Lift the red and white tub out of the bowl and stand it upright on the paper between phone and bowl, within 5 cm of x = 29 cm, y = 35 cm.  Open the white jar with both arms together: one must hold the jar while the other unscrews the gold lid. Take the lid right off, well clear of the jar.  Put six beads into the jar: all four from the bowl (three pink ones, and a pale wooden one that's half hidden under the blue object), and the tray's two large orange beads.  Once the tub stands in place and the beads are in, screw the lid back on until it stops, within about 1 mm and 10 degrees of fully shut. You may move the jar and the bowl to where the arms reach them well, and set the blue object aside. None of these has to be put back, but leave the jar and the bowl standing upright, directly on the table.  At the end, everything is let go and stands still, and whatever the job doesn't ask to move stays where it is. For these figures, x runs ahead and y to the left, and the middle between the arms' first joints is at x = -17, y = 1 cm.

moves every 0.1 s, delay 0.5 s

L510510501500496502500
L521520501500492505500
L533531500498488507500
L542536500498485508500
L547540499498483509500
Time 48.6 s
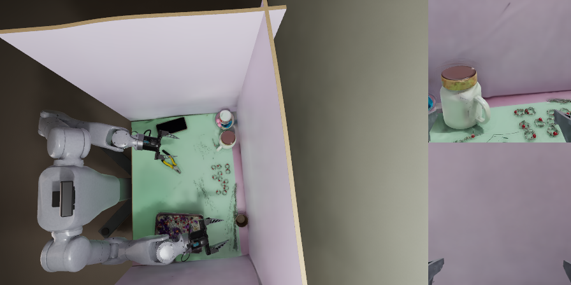C583 R514780194593529522522502402082e388802167 L459807285596525490490498400083e322781309

L549541498498483509500
L548540497498484509500
L546539497498484509500
L538532497498487508500
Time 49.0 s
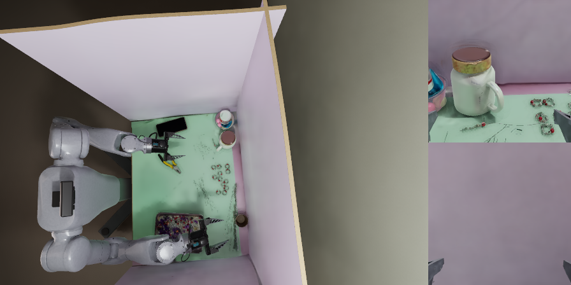C583 R514780194593529522522502402082e388802167 L468817287594534504505498400083e331791302

L531526497498490506500
L517513500499494503500
L506503499
hold
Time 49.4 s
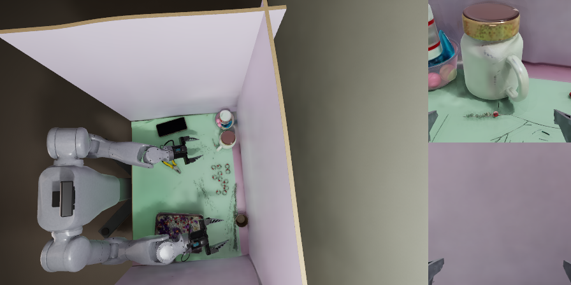C583 R514780194593529522522502402082e388802167 L486835288585547526530499405083e353803286

hold
hold
hold
hold
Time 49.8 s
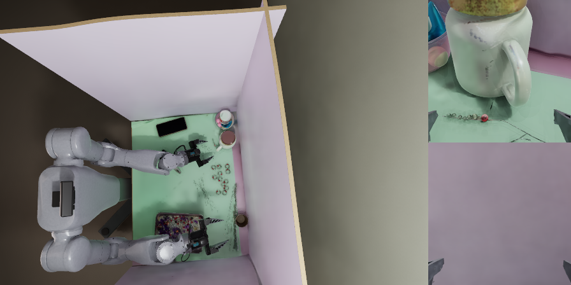C583 R514780194593529522522502402082e388802167 L496843287578553535541499409083e369805277

L508507504
L517513508
L525516512
L529518515
L524515513
L518511510
L510505505500500500460
L504501502500500500460
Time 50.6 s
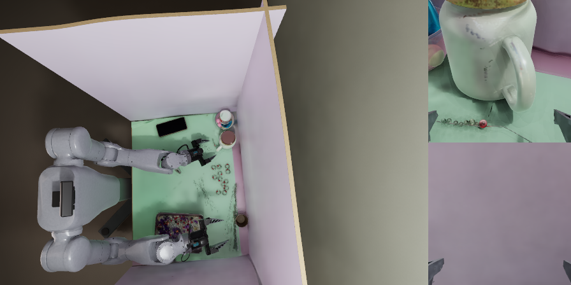C583 R514780194593529522522502402082e388802167 L501847289577553535541500409083e373805277

L501500500500500500460
L500500500500500500460
L500500501500500500463
L500500500500500500479
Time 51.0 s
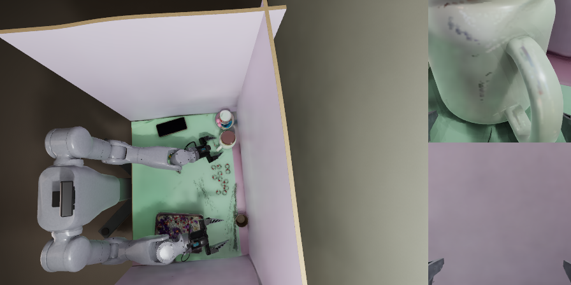C583 R514780194593529522522502402082e388802167 L509853294577553535542500409076e382804279

L500499500500500499488
L500499500500500499488
L500500500500500500487
hold
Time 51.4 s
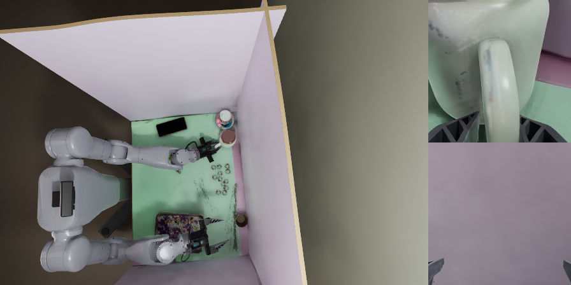C583 R514780194593529522522502402082e388802167 L510853294577553535542500409017e383803279

hold
hold
hold
R502502513501495503500 L499495498
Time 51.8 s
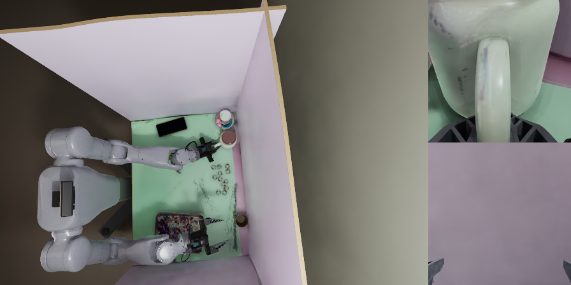C583 R514780194593529522522502402082e388801167 L509853294577553535542500409013e383804279

R504504526501490505500 L497490497
R507505542502485508500 L495482495
R508508552503481510500 L494477492
R510506559503478511500 L490476487500504498490
R511507561502478512500e547475491 L485478483500507498490
R511506562502478512500e550469493 L478486480500511499490
R511508559501477512500 L474492477500514499490
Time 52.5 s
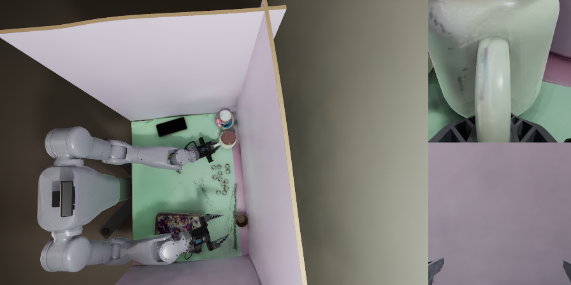C583 R515782202589534531531505405082e392800167 L508851293576554535542500409013e381804279

R507508552497479512500 L472497476501515500490
R502507546493480512500 L472498475501516500490
R493505537488483512500 L473497475500516499490
R490505524484487511500 L472498476500516499490
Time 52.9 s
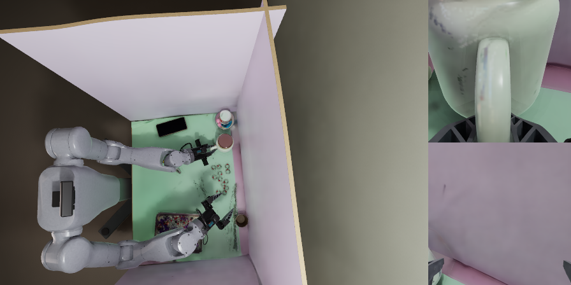C583 R517787228567545559558518420082e409792166 L503843287579553529535500406013e374805280

R490506505478490507500 L472498476500516499490
R488505498477492506500 L473498476500516499490
R486503492476493504500 L473498476500516499490
R486502489476494503500 L473497476500516499490
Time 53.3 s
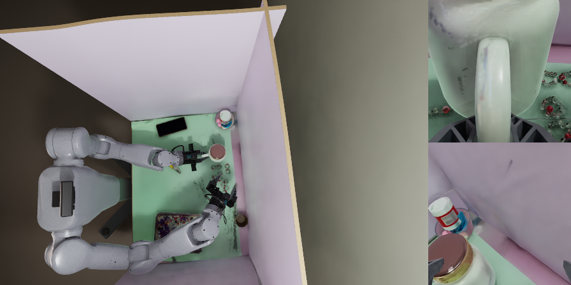C583 R516792250535558573575529441082e427776167 L492842276584554511513500401013e362804288

R483501490476494502500 L473497475501516499490
R483500489476494502500 L473497475501516499490
R480501488476494502500e494437546 L472497475500516499490
R479501488476493501500 L473497476500516499490
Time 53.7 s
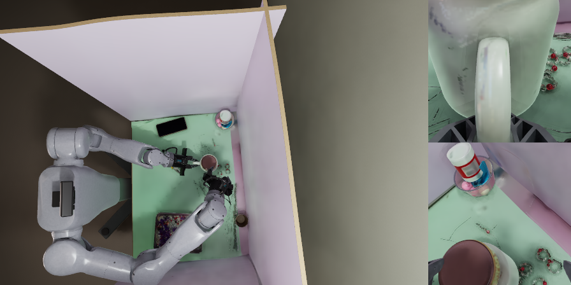C583 R508796256514580559580526446082e440747167 L481843266584553490489499401013e353802298

R476503486476491501500 L473498475500516499490
R472506487477490502500 L473499475500515499490
R467510483478487501500 L476503477500512500490
R462512481480484501500e483479531 L479506480499510500490
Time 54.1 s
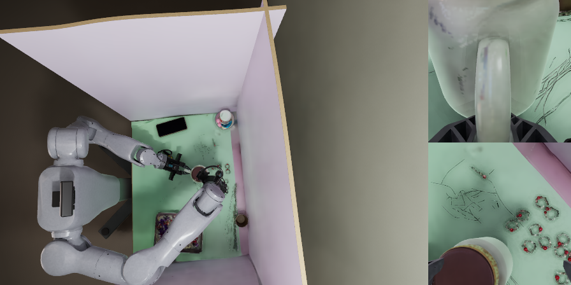C583 R498799252503595531583515446082e442721177 L469843255579553471466500406013e348797307

R459516478490480502500e485476510 L485510484499506499490
R460518476497477500500 L488516489
R463517473503478500500 L491516491
R465516476509479501500 L493514492
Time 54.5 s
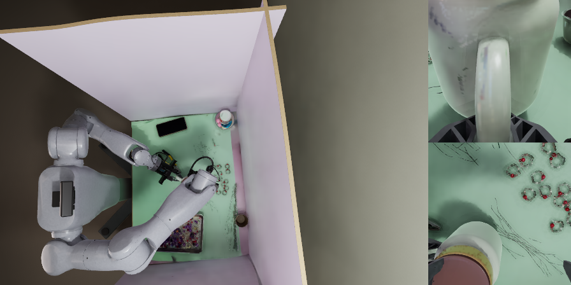C583 R487801246498600500589502454082e437705195 L458843245571554455446500416013e346794314

R472512481509483501500 L497510495
R477510482507487502500 L499508497
R488505489504493501500 L501503498
R497502494
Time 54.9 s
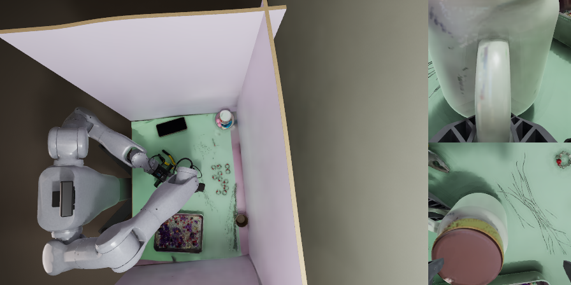C583 R472809238500599488598498483082e432697198 L451849239568553449440500420013e346793315

hold
hold
hold
hold
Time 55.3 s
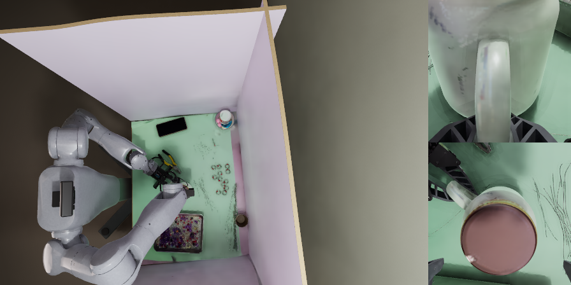C583 R461814231500600500600500506082e431693187 L450853237568553449440500420013e345794313

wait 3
R500507500
R500515500
R497524500
R496529501
R496526500
R496521500
R498517500
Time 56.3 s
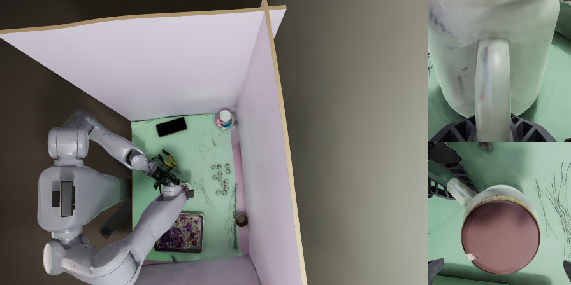C583 R461815230501600500600499507082e432694186 L450853237568553449440500420013e345794313

R498516501e508515498
R498510501500500500490e505511497
R497504503501500501490
R498500502500500500494
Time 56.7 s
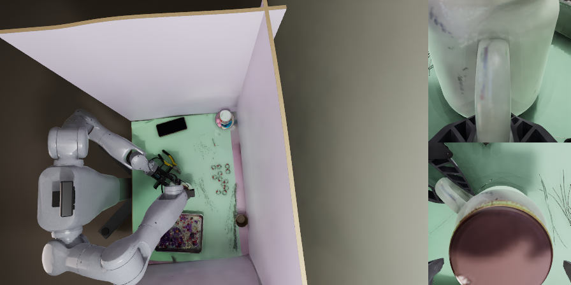C583 R461825230500600500600500507082e436700188 L450853237568553449440500420013e345794313

R499500502500500500495
R499500503500500500495
R499500503500500500495
R499500502500500500505
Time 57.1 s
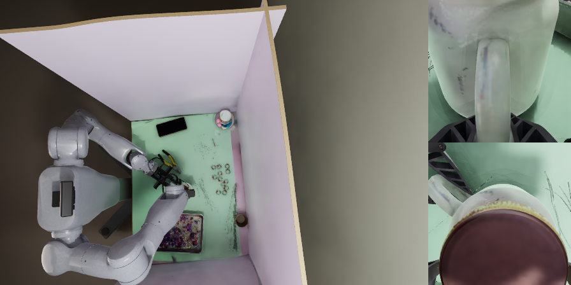C583 R461830230500600500600500507078e438704187 L450853237568553449440500420013e345794313

R499500502
R499500502
R499500502
R499500502
R499500502
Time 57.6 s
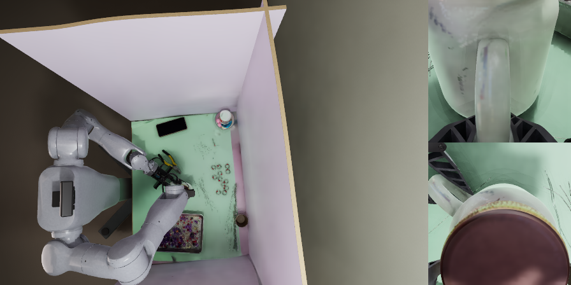C583 R461830230500600499600500506077e438704188 L450853237568553449440500420013e345794313

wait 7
R499500502501494501500
R499500501501488501500
R499500499500481500500
R499500498499475500500
R499500498499473500500
R499500497499474500500e499499503
R499500497499474500500e500500501
R499500498499475501500
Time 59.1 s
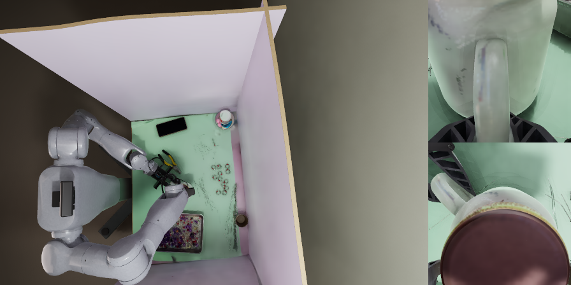C583 R461830231500600501598500519077e438704189 L450853237568553449440500420013e345794313

R498500497499475501500
R499500497499474500500
R499500496499473500500
R499501496499474500500
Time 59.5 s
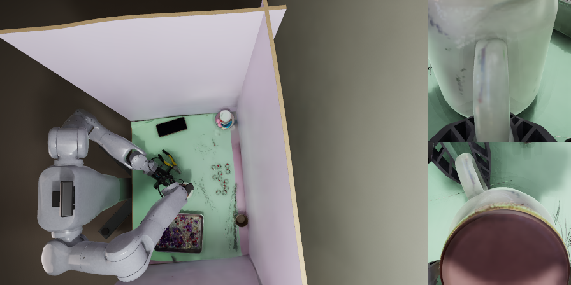C583 R461830231501600500583499556077e437702192 L450853237568553449440500420013e345794313

R499501496499474500500e500500500
R499500496499474500500e500500498
R499500497499475500500
R499500497499475500500
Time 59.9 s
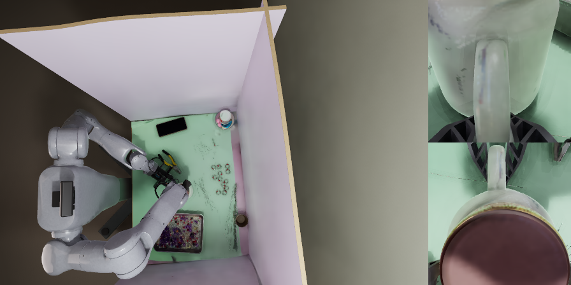C583 R461830231500600501556499583077e436702194 L450853237568553449440500420013e345794313

R499500496499480500500
R499500496499485500500
R499498496499492500500
R499496496e500497495
